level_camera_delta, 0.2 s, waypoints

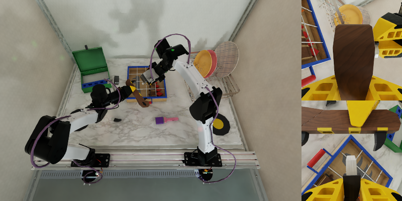R -6 613 487, -61 79 -1, -60 -45 66, 16. L -87 645 447, 84 10 54, 32 -89 -34, 21. Camera 854, 2 86 51, 100 -2 0

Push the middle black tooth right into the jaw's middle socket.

R497490493500499503484 L500500500500500500479
